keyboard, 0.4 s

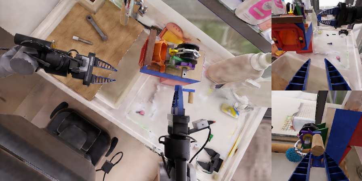R 234 519 45, 7 0 100, 14 99 -1, 28. L 1 582 106, 97 17 -17, -18 -1 -98, 33. Camera 743, 15 98 8, 99 -15 0

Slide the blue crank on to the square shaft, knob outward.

R> a1 r23 w13 e4 j7 x28 L> x1
